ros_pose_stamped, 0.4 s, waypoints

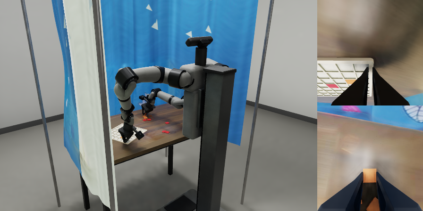R 580 -58 12, 57 5 -82, 9 -100 0, 24. L 275 313 17, 24 9 -97, -35 94 0, 7. Camera -852 983 719, 72 -60 -34, -64 -77 0
right_pose: {position: {x: 0.5796, y: -0.0584, z: 0.0122}, orientation: {x: -0.954, y: -0.042, z: -0.298, w: 0.011}}
right_gripper: {position: 0.0240}
left_pose: {position: {x: 0.2755, y: 0.3131, z: 0.0172}, orientation: {x: -0.177, y: 0.976, z: 0.022, w: 0.126}}
left_gripper: {position: 0.0070}

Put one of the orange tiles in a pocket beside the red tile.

right_pose: {position: {x: 0.5729, y: -0.0469, z: 0.0349}, orientation: {x: -0.951, y: -0.075, z: -0.298, w: 0.020}}
right_gripper: {position: 0.0180}
left_pose: {position: {x: 0.2752, y: 0.3129, z: 0.0173}, orientation: {x: -0.177, y: 0.976, z: 0.021, w: 0.126}}
left_gripper: {position: 0.0022}
